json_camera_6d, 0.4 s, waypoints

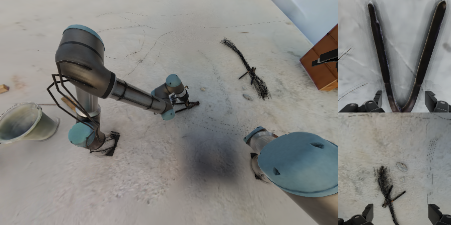R 654 -201 468, 7 1 100, -99 -9 7, 88. L 153 -66 868, 44 37 82, -21 -84 49, 71. Camera 747, -3 -50 -87
{"right": {"position": [0.654, -0.201, 0.468], "rotation": [-0.086, 0.996, -0.008, -0.994, -0.085, 0.067], "gripper": 0.088}, "left": {"position": [0.153, -0.066, 0.868], "rotation": [-0.873, 0.390, 0.292, -0.211, -0.843, 0.494], "gripper": 0.071}}

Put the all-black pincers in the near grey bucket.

{"right": {"position": [0.654, -0.201, 0.468], "rotation": [-0.086, 0.996, -0.008, -0.994, -0.085, 0.067], "gripper": 0.088}, "left": {"position": [0.154, -0.065, 0.869], "rotation": [-0.873, 0.390, 0.293, -0.210, -0.842, 0.496], "gripper": 0.032}}
